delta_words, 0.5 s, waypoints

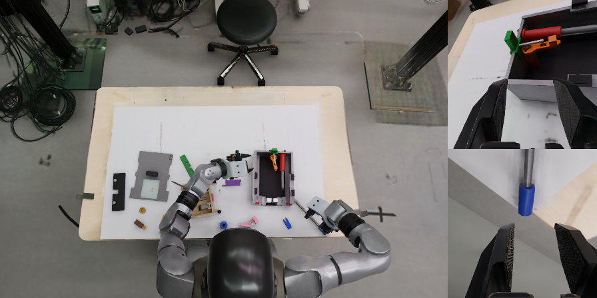R 355 1056 71, 12 98 -18, 73 4 69, 32. L 98 1006 277, 83 45 32, 16 37 -92, 39. Camera 1115, 1 95 31, 100 -1 0

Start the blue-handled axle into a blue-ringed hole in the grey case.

R right 5 down 43 near 18 cw 2 open 1 L right 0 open 1
